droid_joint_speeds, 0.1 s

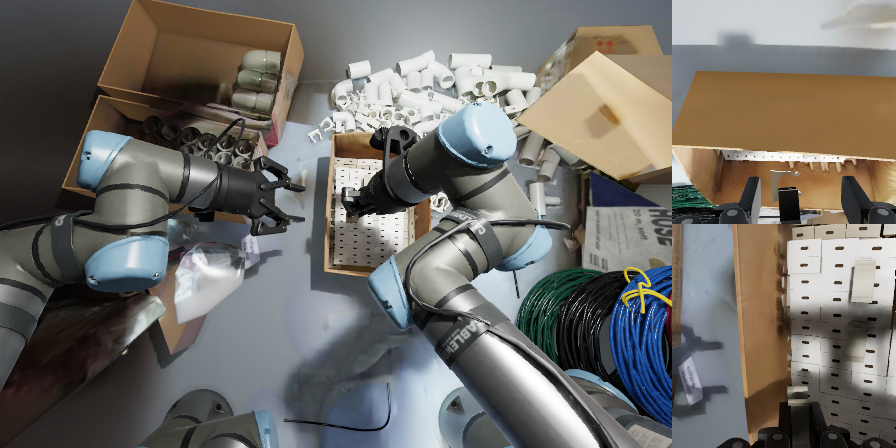R joints -56 -97 -115 -49 112 37, 456 -42 145, -6 38 -92, -5 -93 -38, 14. L joints -79 -93 -119 -71 45 -73, 465 71 171, 0 -70 -71, 100 0 0, 56. Camera 330 5 730, 17 -1 -99, -1 -100 1

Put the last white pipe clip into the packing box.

[0.13, -0.04, 0.10, -0.32, -0.34, 0.14, 1.00, 0.09, 0.02, 0.03, -0.14, 0.02, 0.12, 0.36]
